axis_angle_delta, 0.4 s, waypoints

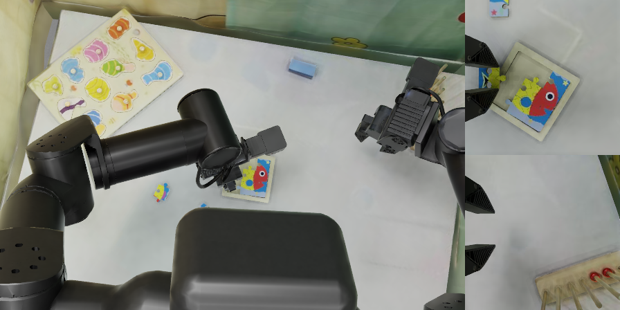R 365 -251 122, 0 0 -100, -34 -94 0, 41. L 262 57 36, -2 -1 -100, -87 -49 3, 27. Camera 107 19 1331, 15 2 -99, 13 -99 0

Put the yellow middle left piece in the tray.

right position: 0.0 0.0 0.0; rotation: -0.84 -0.51 -0.18 0.3; gripper: 4.2
left position: 0.8 -2.6 -0.7; rotation: 0.01 -0.06 -1.00 28.5; gripper: 1.3
